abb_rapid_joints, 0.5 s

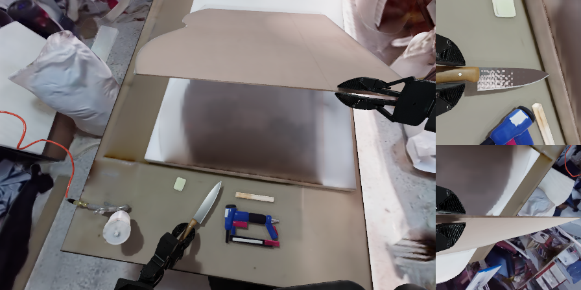R joints -110 -91 69 -131 -48 35 43, 463 -240 522, 71 54 -45, 65 -25 72, 11. L joints 55 48 25 -144 25 37 -26, 275 244 54, 48 -49 -72, -73 -69 -1, 24. Camera 229 94 948, 38 -5 -92, -23 -97 -5
T_ROB_R: MoveAbsJ [-110.0,-91.1,69.0,-131.4,-47.9,35.5,43.1], vmax, fine, tool0;
T_ROB_R: g_MoveTo 11.3;
T_ROB_L: MoveAbsJ [55.3,47.8,25.0,-144.4,25.0,37.4,-26.0], vmax, fine, tool0;
T_ROB_L: g_MoveTo 23.9;

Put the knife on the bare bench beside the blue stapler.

T_ROB_R: g_MoveTo 0.0;
T_ROB_L: MoveAbsJ [54.1,48.4,19.5,-139.4,22.5,33.1,-24.8], vmax, fine, tool0;
T_ROB_L: g_MoveTo 0.0;
